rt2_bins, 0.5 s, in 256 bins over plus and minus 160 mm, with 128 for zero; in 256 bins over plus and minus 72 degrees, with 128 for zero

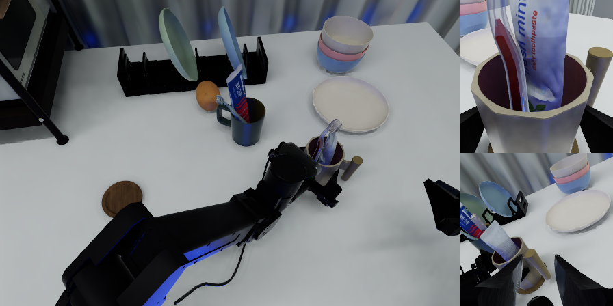R 240 -349 177, 96 17 -23, 5 -89 -45, 30. L 378 -226 58, 55 -78 -29, -82 -57 -1, 80. Camera 82 15 598, 54 -7 -84, -14 -99 0

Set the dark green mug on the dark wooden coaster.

0 128 128 128 128 128 128 166 128 128 129 129 128 128 0
